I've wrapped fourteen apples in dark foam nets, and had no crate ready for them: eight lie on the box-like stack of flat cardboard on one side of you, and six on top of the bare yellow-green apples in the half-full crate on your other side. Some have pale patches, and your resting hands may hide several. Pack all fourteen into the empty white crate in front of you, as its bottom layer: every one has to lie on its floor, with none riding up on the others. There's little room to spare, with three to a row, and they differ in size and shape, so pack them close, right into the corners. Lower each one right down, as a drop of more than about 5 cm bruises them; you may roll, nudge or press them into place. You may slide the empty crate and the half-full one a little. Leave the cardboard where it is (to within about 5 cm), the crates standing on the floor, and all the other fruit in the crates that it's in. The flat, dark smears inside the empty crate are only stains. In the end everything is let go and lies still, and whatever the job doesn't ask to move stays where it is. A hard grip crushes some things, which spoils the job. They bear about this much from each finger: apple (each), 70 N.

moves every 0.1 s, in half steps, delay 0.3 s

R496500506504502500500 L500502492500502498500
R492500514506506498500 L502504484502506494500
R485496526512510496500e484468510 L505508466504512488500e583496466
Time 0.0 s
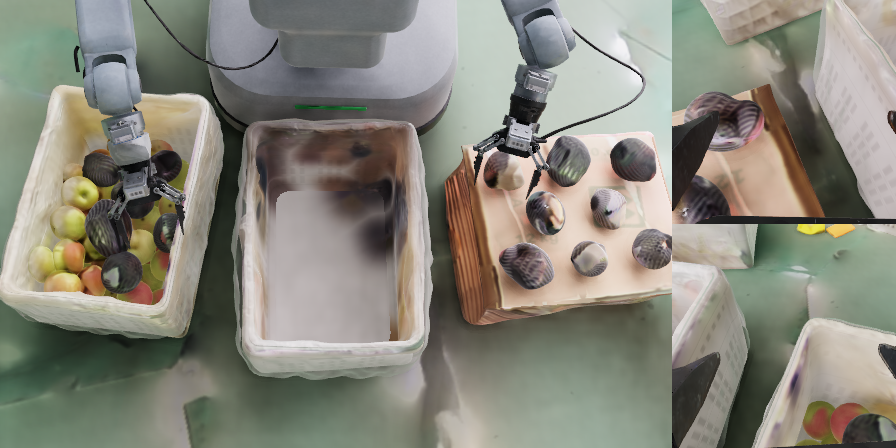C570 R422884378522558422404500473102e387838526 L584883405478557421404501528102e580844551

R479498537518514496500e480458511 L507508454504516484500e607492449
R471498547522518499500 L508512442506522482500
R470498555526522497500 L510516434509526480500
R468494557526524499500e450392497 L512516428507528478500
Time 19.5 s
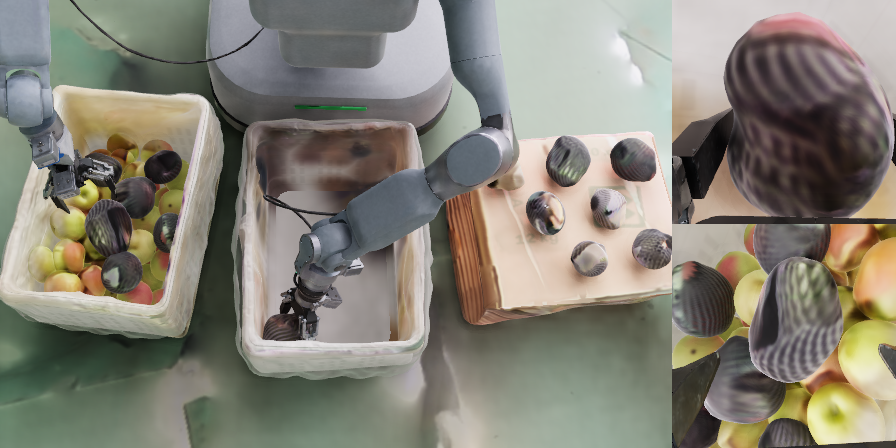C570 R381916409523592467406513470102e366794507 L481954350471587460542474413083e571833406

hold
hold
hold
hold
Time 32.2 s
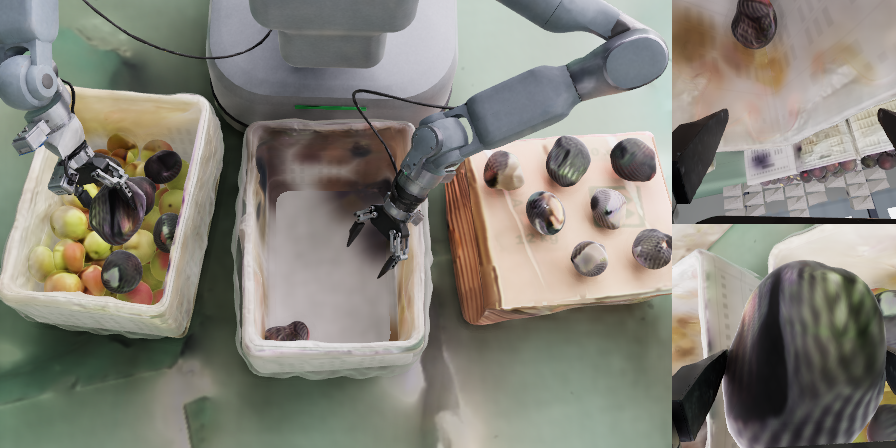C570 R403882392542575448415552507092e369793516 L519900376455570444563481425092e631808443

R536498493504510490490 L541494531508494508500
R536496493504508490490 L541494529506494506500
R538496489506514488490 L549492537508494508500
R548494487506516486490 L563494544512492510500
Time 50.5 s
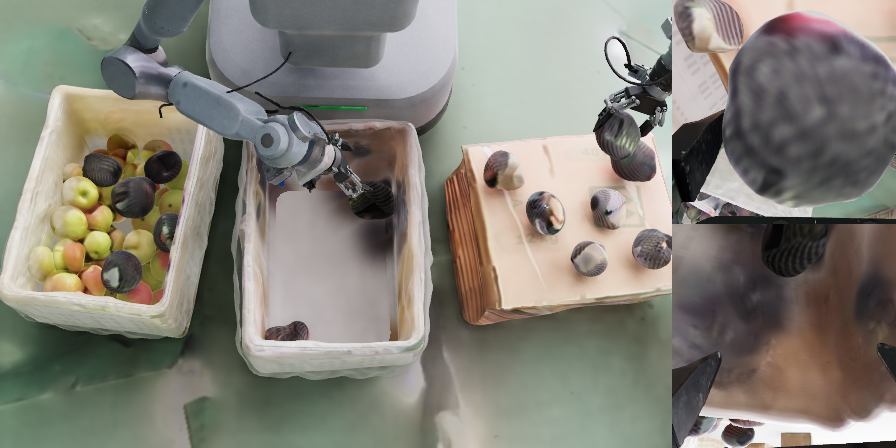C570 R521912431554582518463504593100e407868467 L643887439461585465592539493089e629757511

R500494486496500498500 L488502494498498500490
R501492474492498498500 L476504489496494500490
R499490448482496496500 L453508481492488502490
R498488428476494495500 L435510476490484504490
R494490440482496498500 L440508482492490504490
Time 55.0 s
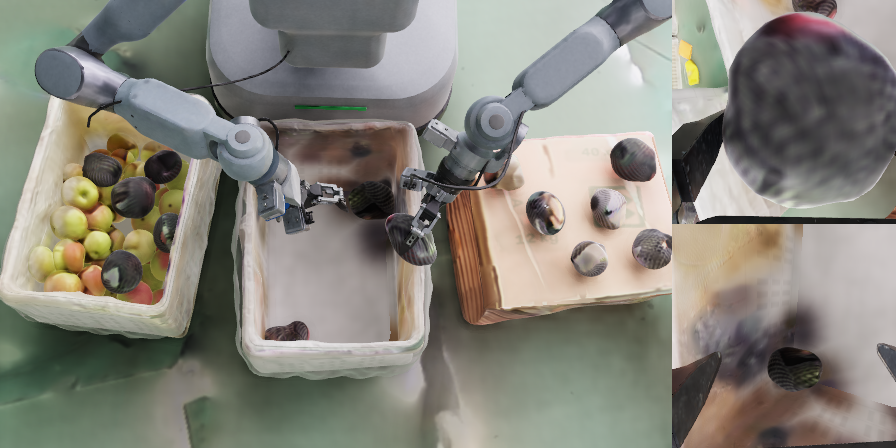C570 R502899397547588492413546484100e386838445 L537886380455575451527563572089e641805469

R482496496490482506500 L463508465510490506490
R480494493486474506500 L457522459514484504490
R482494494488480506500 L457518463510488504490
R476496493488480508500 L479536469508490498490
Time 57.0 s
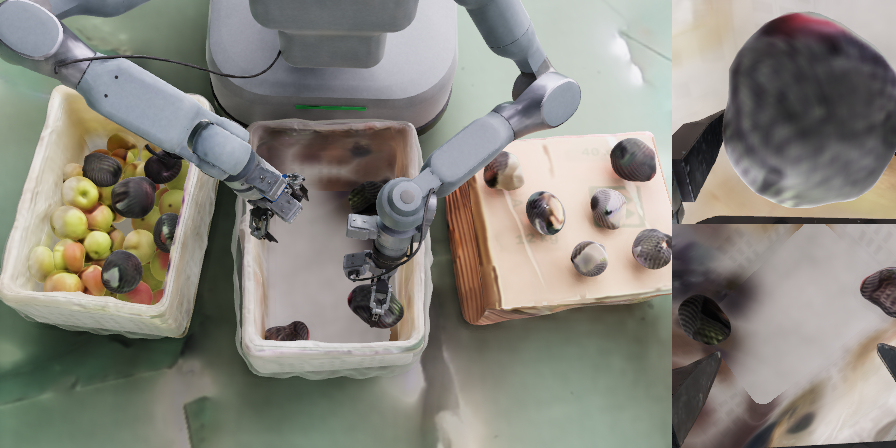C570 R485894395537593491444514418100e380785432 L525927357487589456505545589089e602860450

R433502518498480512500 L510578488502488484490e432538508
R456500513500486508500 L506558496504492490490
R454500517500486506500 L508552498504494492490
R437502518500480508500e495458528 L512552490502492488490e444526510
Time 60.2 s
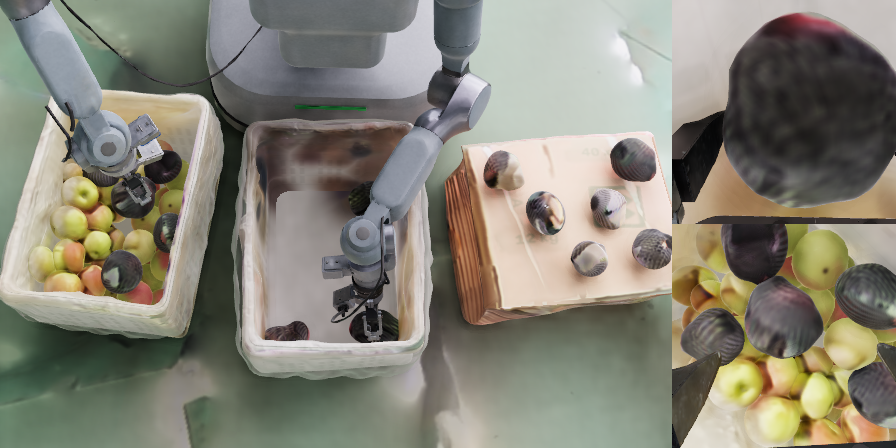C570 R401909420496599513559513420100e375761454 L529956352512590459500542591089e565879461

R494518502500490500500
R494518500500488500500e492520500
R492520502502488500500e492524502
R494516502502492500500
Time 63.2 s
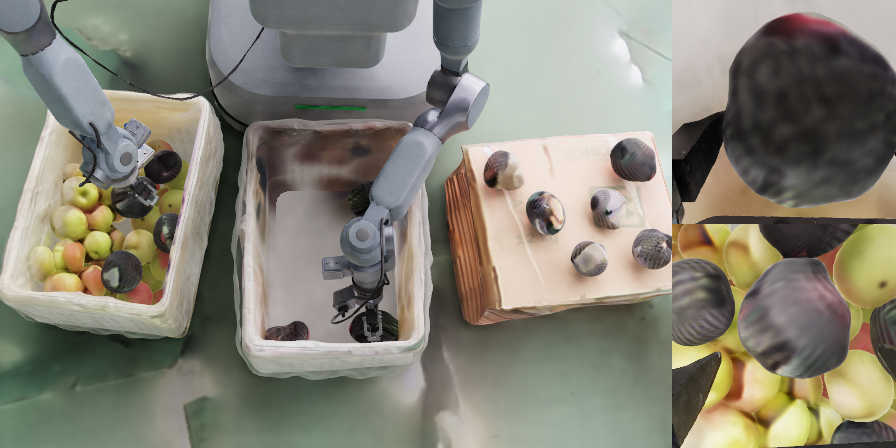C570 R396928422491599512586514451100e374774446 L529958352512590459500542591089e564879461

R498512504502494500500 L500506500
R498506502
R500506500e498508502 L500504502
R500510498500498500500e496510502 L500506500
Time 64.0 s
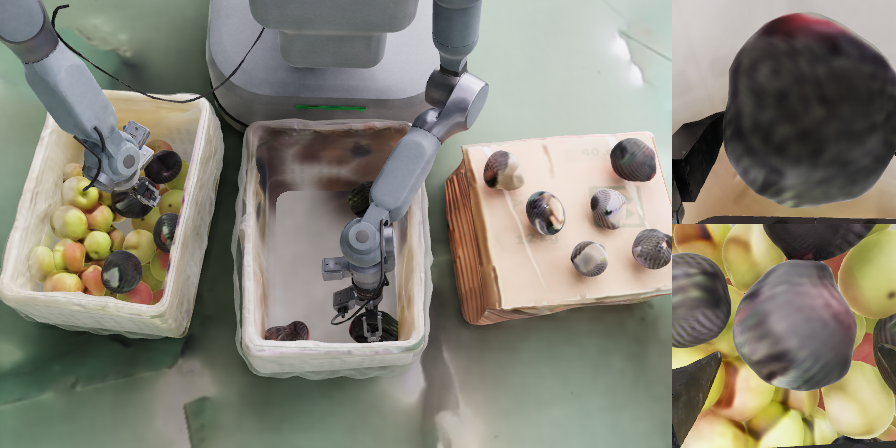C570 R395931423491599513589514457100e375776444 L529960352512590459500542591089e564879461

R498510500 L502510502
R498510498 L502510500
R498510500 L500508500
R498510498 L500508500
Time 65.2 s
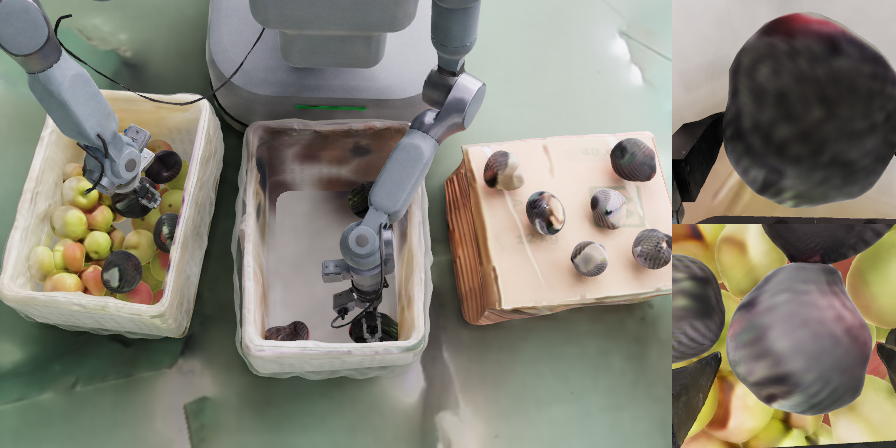C570 R395937424491599513589514456100e375780441 L529964353512590459500542591089e562879462

R498510500 L502512500
R498512500 L502510500
R498512498 L502510498
R498510498 L502508496
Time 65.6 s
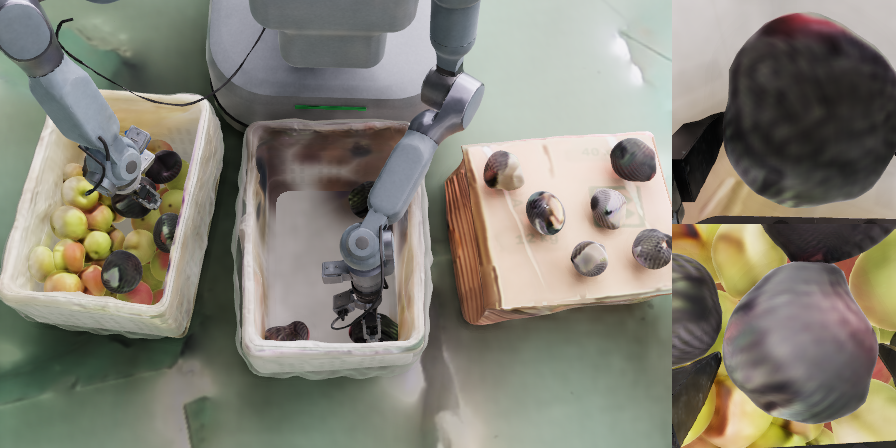C570 R394939424491599513589514456100e376782440 L529967353512590459500542591089e562879461

R498510500 L504506494e508496488
R498512500 L506502492e510496486
R498512500 L510500490
R500510498 L508502492
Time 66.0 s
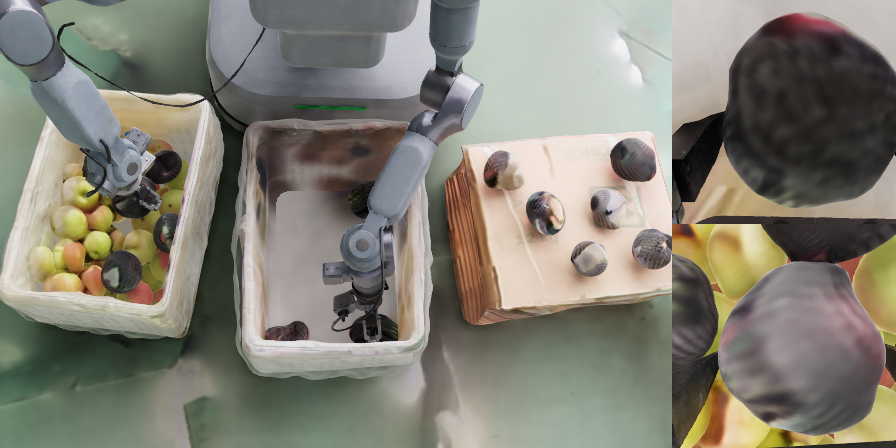C570 R394941425491599513589514456100e376783439 L529968353511590459500541591089e561879461

R500508498 L506504494
R500506498 L506504496
L504506496
L504506496
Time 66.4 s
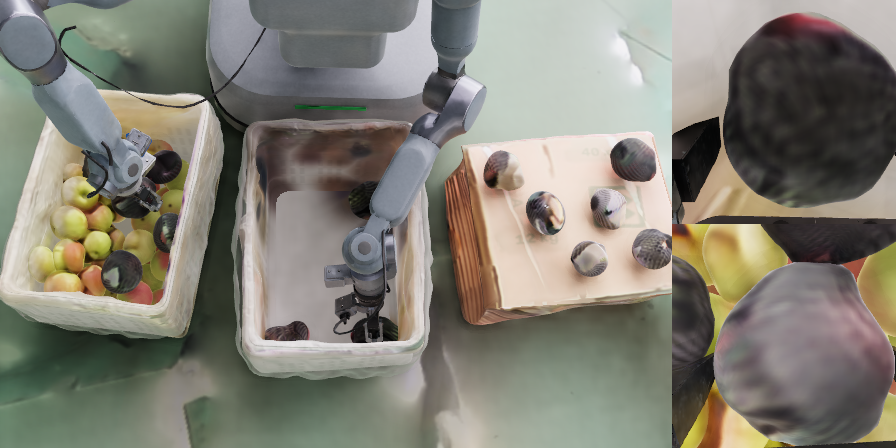C570 R394944425491599513589514457100e377785437 L530969351512590459500542591089e563879460

L502508498
L502510498
L502510500
L502510500
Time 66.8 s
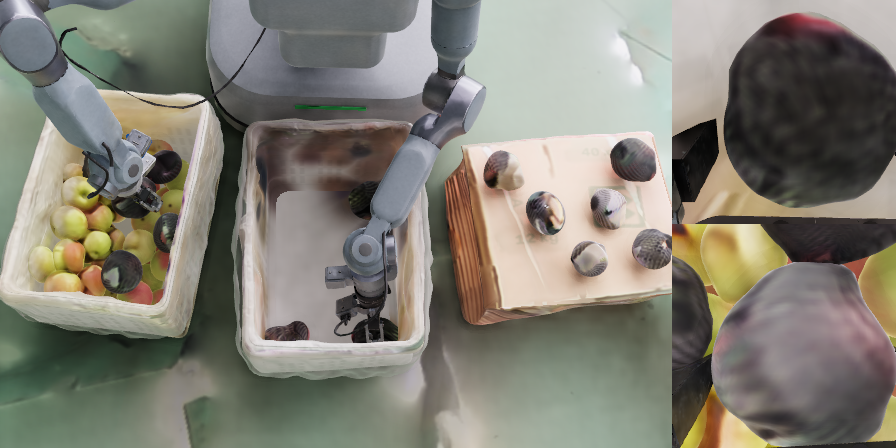C570 R394944425491599513589514457100e377785437 L530970351512590459500542591089e562879459

L502510498
L502514500e504496490
L504516504e506496490
L510518504
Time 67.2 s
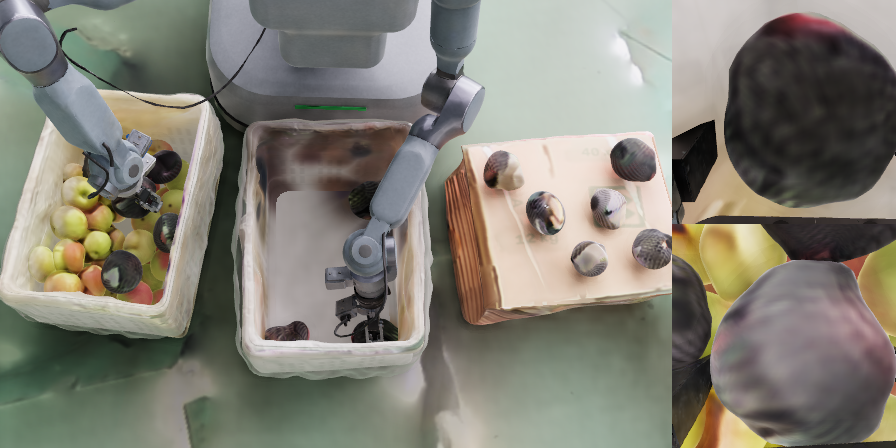C570 R394944425491599513589514457100e377785437 L530971351512590458500542591089e562878459

L500500500500500500490
L500500500
L504506500
L504504500
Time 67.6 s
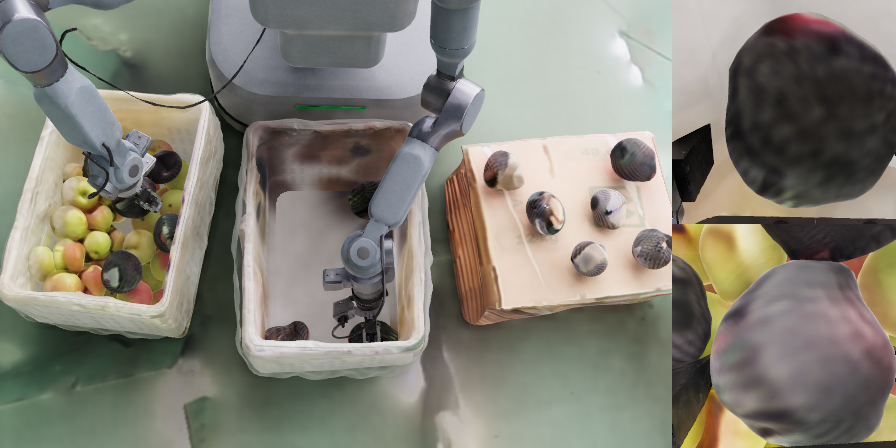C570 R394944425491599513589514457100e377785437 L528971350510590458500543591089e562878458

hold
hold
R500496500 L502502498500500500514
R500490498 L502502498500500500510
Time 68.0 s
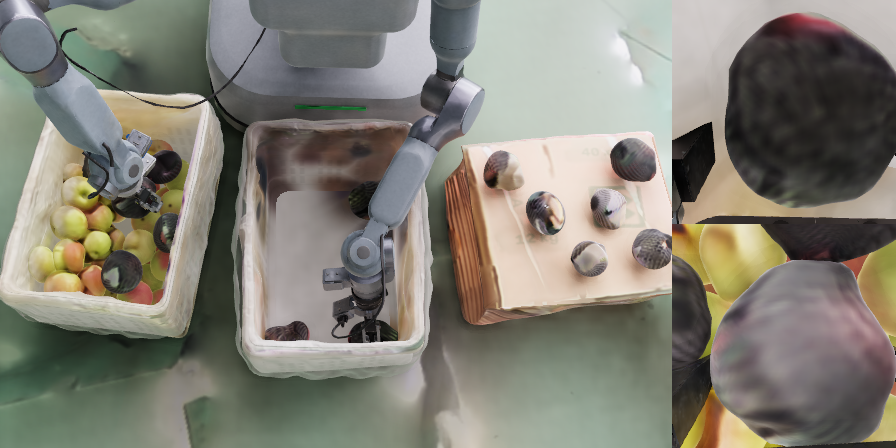C570 R394944425491599513589514457100e377785437 L528971350510590458500542591089e562878458

R500492500500500500494 L502502500500500500508
R500496504500500500494
R500498508502500500488
R498500504502500500488
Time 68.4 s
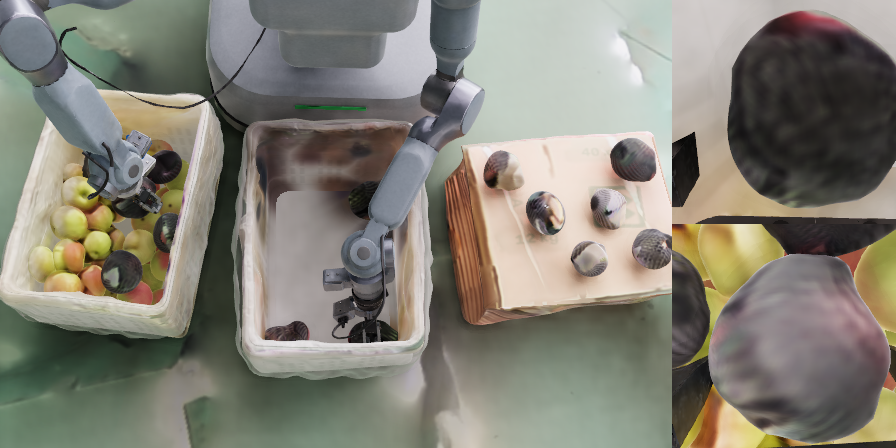C570 R394943423491599512589514457099e377785437 L529972350511590458500543590098e561878458

R500500504500500500488
R502500502500500500488
R502500502500500500494
R502500504500500500494
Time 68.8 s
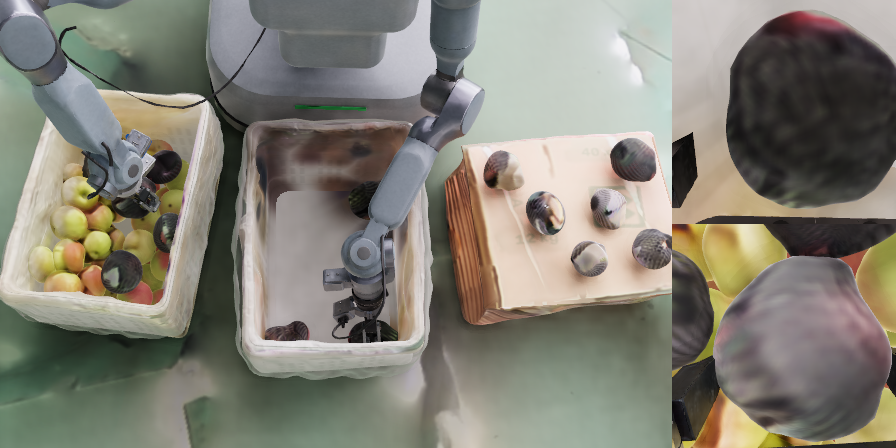C570 R394943424490599513589514457091e377784437 L529972350511590458500543590098e561878458

R502496502500500500494 L500476506
R502492502500500498504 L498454512
R502490502 L494430506
R498488502 L490422506498502502500
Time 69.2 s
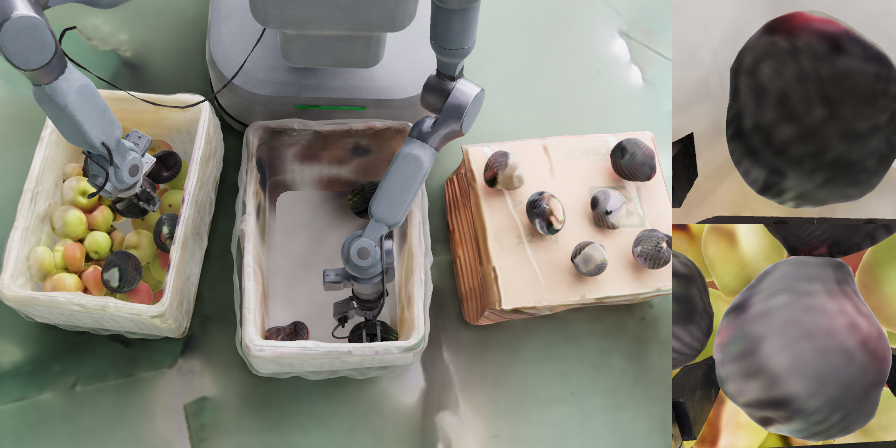C570 R394943424490599513589514457091e377784437 L529971350511590458500542591098e562878458

R500488502 L492418506498502504500
R500490502 L492442502
R500486502 L494442498498502506500
R498480502 L496434502502502510500
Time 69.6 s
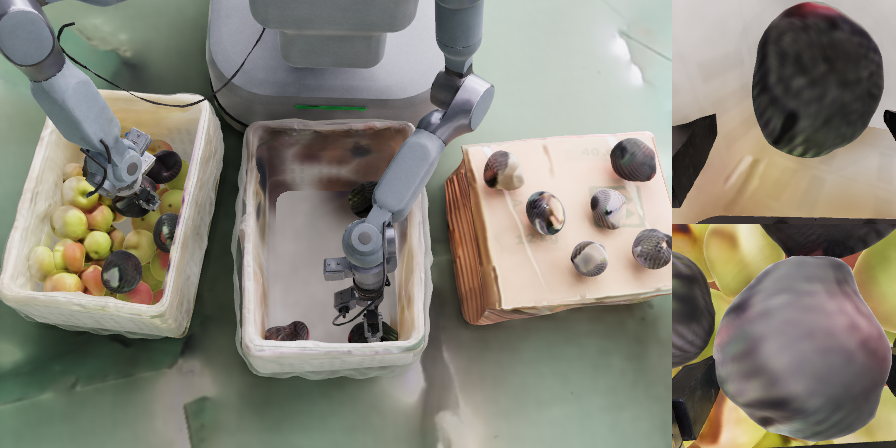C570 R394941424491599512589513457091e376783439 L529957353510591459500541591098e568878460

R500476502 L500418496502502512500e516498504
R500482502 L496438492500502508500e504500504
R502450500502500502500 L498420494500502512500
R504416498504502502500 L498396500502504518500
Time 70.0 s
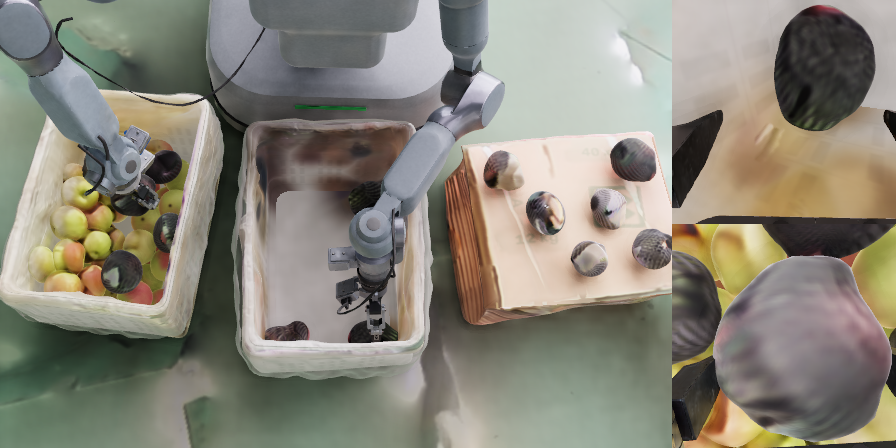C570 R394938424491599512589514457091e376781441 L528947354505592460499540592098e572878461

R514394492512504502500e491446546 L502368488499502520500
R516388494520506505500e503448524 L498366490499502520500
R516386486522506505500 L498392490500502516500
R514384482522506507500 L502416490498502510500e539476469
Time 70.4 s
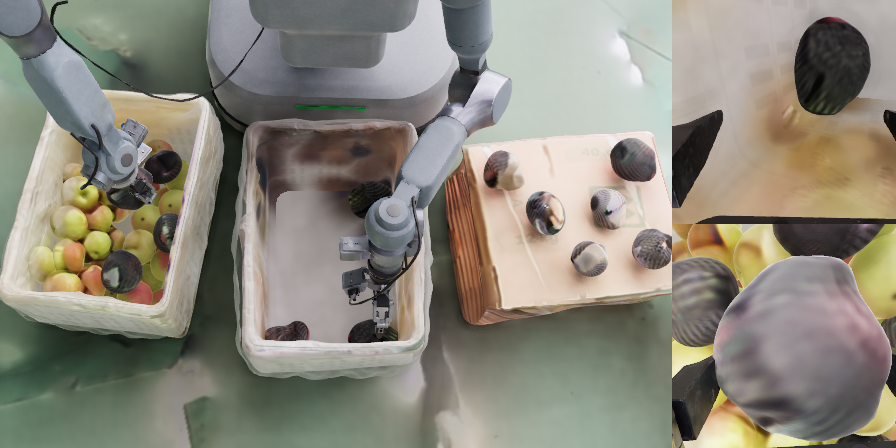C570 R395926424490598516588517456091e375774446 L528931355495593463497537593098e576876460

R508404484518506506500 L500456496e535480477
R502430484512502506500 L502482494
R500448492510502504500 L494498500
R500458492508502504500e508484498
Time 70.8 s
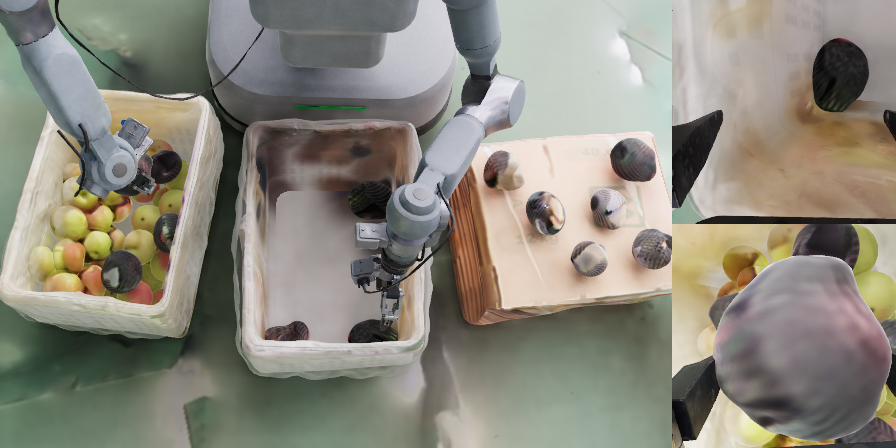C570 R398904424488593533585527454091e378763446 L528912354486592463494536593098e581873456

R500466492506502504500e504490502
R500480494
R500482496
R500480498502500502500 Le512494494
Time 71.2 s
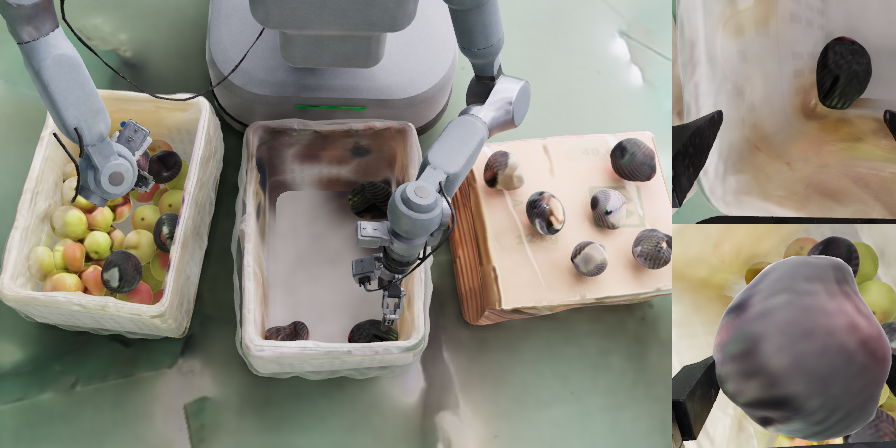C570 R399894423486590541583533455091e382758444 L528911354486592463495537593098e583872454

R500482500504500502500 Le512494494
R498484500 L504500498
R498486498504500500500
R500486498
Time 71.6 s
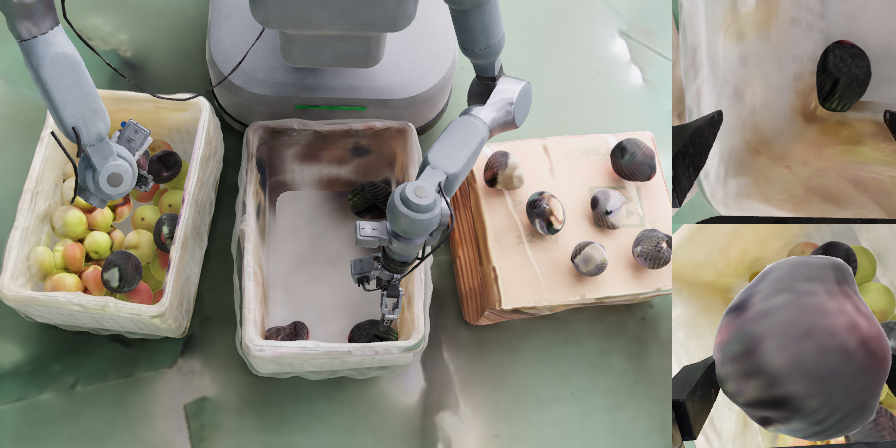C570 R400890423486590542582534455091e382756444 L528911354485592463495537593098e584872454

R498486496502500502500
R498488498
R498492496
R498496498e508494494
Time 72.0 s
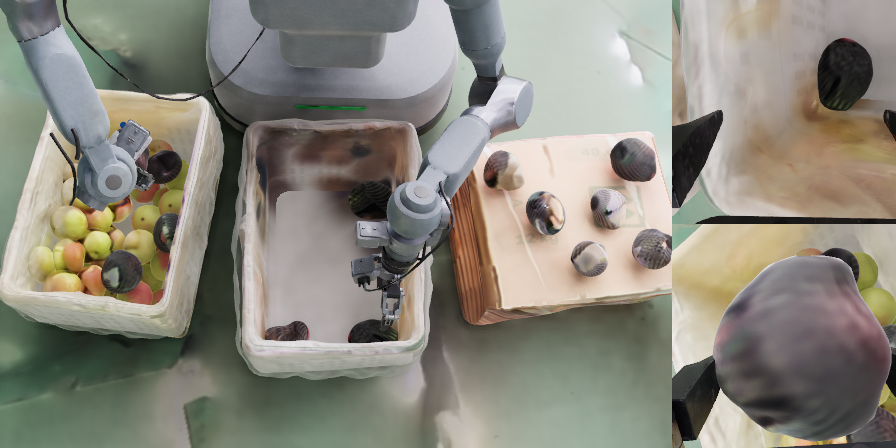C570 R400888423486589544582536455091e384755443 L528911354485592463495537593098e584872454

Re508494492
R496498500
hold
hold
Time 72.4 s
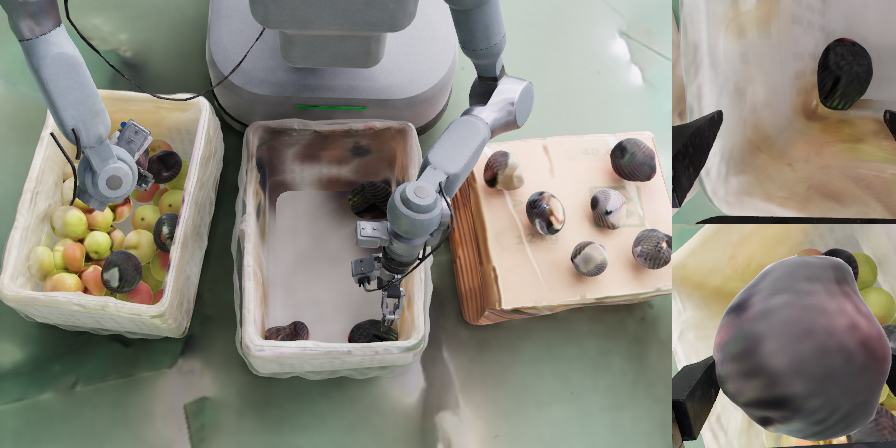C570 R400887422485588544582536455091e384754443 L528911354485592463495537593098e584872454

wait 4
R514498500500504502490 L502488504496500500500
R526496501498506506490 L504476510492500500500
R550494503496510510490 L510456516486498498500
R570494506494514512490 L515442520482498496500
R556496506496510508490 L512452518486500498500
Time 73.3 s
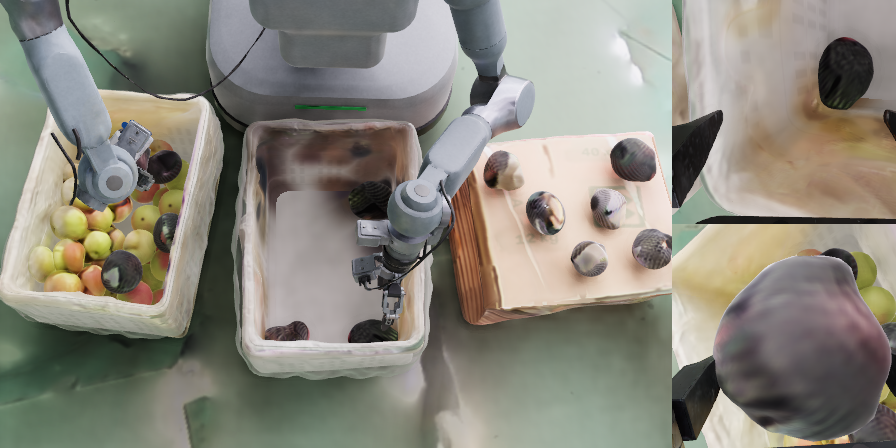C570 R401887422485588544580537453090e386753442 L528910354486591461495538592098e585871454

R556496506496510508490 L520464517492502498500e528492513
R564494504494514512490 L536466513e548478503
R578492504492514512490 L544462511496498496500
R552496507496508508490 L530470507
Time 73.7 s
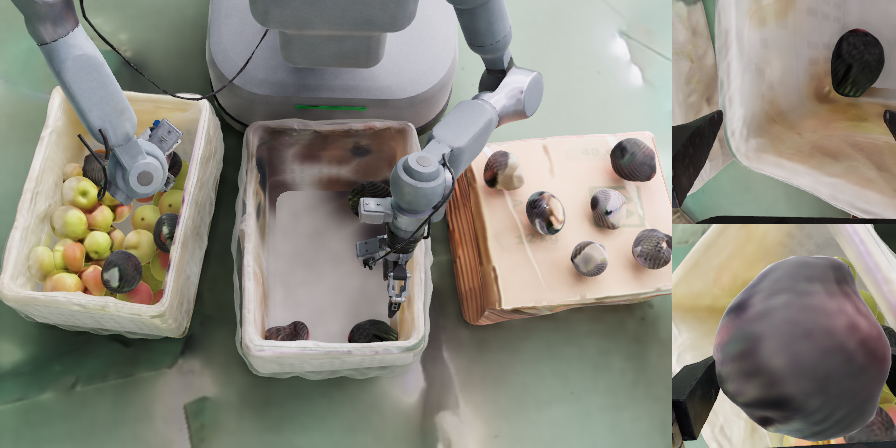C570 R412886422483589542573540444090e391750438 L531901357488587453495547588098e591871458

R552496507496508508490 L534484507504502498500
R564496506496512510490 L552492505512502498500
R578494506496512508490 L576488496512500494500
R552498505498508506490 L550494497508500496500
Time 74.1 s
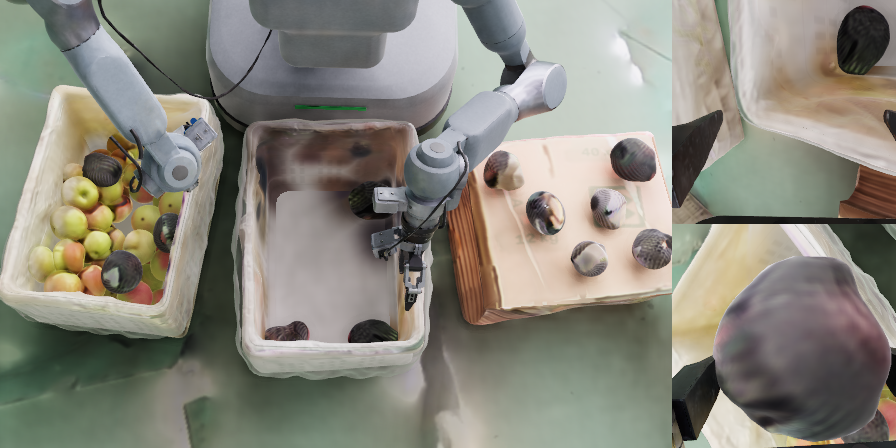C570 R424884423480590540563543435090e398747432 L538896360490587452495548588098e601865458

R552500505500506504490 L552498497510500496500
R564500508502510504490 L560500502516500498500
R576500506504510504490 L584496492516500496500
R550502501502506502490e523518473 L556498496510500496500
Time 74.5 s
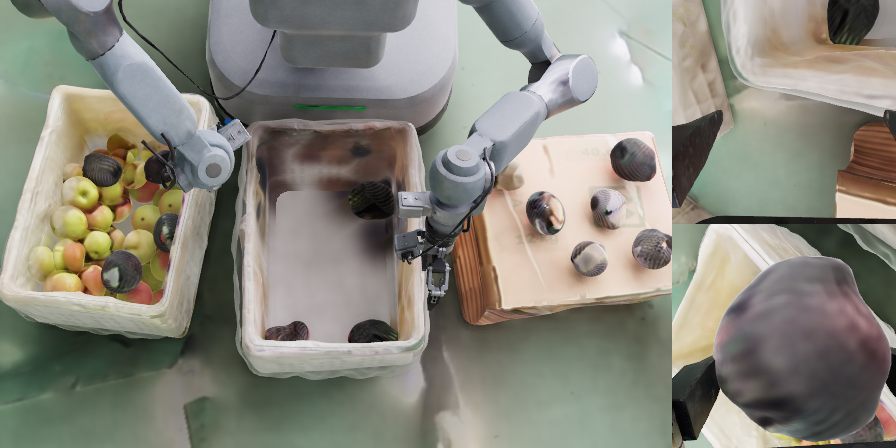C570 R436883423479590539555544429090e405746427 L549895360491591459497541591098e612855455

R550504501506504500490e519524470 L556500498512498496500e534452491
R564504506510506500490 L560502504516502498500e538440489
R578504506510506498490 L584496492516500494500
R552502503506504498490 L556498496510500496500
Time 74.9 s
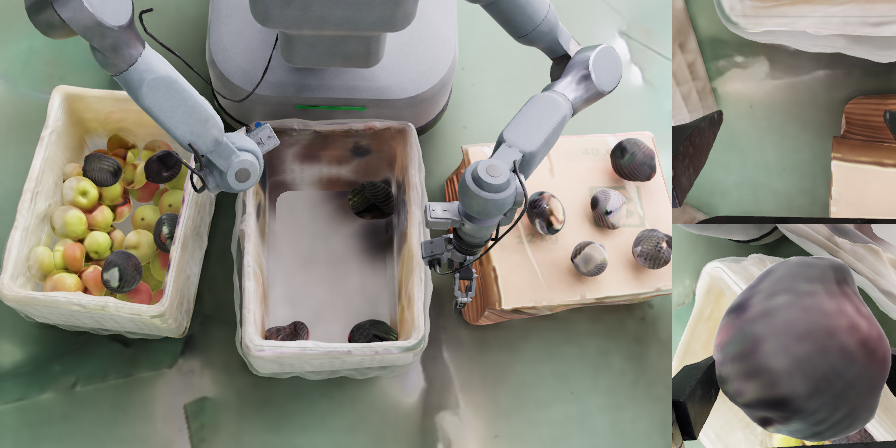C570 R448883424479588542550547427090e412748420 L561894360492595469497531595098e620845453

R550502503508506500490 L552500497512500498500
R564504506512506500490 L562502502516500498500e524444489
R578506506512506500490 L584498494516498494500
R552504503508504500490 L558498494510500496500
